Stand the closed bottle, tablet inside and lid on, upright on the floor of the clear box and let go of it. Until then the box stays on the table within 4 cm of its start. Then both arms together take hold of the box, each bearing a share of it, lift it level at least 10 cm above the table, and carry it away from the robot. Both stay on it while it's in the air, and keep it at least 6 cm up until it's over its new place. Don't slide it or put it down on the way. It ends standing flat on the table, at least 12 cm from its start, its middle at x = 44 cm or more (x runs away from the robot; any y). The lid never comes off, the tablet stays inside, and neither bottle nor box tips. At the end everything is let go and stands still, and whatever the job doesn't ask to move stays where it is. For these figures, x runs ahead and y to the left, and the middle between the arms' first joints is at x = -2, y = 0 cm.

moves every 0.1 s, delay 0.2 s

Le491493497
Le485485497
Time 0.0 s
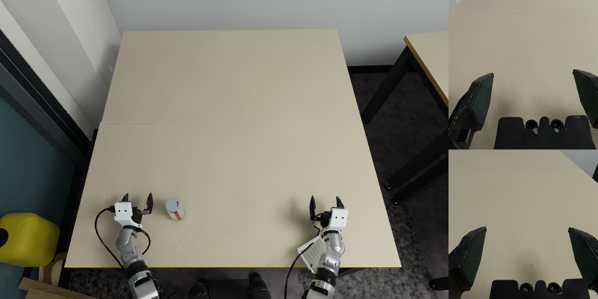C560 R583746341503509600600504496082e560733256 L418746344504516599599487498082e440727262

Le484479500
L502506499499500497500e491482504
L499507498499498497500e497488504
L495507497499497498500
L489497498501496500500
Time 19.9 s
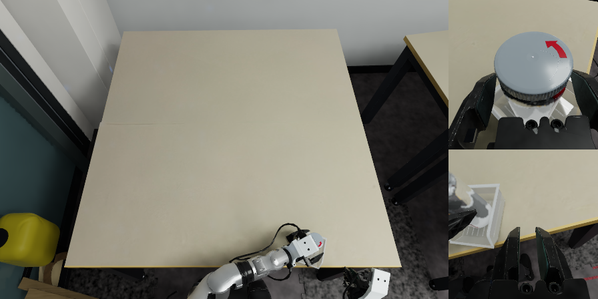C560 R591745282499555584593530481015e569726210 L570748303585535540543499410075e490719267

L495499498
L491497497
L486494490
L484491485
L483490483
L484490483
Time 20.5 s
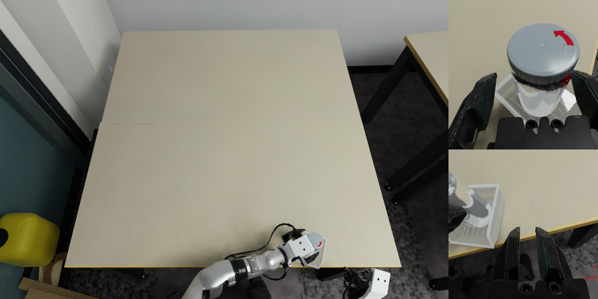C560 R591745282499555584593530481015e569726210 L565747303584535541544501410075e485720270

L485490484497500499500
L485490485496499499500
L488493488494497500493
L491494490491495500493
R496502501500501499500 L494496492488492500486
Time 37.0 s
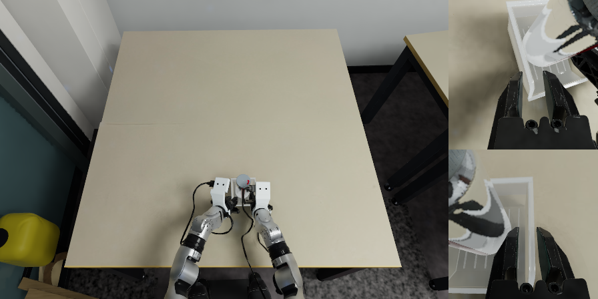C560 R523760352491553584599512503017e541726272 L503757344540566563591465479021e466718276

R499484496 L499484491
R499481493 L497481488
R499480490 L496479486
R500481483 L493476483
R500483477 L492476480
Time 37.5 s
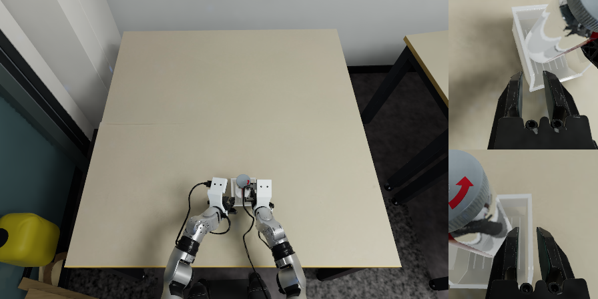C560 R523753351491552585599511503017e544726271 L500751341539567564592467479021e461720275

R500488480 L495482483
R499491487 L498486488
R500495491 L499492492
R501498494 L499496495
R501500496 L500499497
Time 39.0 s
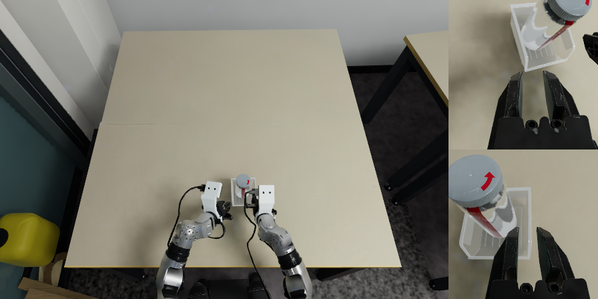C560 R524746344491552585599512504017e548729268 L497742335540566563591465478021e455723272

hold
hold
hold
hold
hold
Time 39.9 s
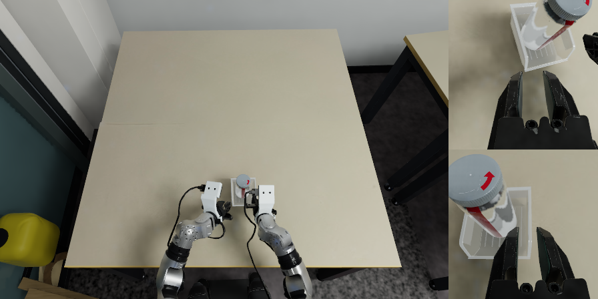C560 R523746344491553585599512504017e548729268 L497742335540566563591465478021e455723272

done
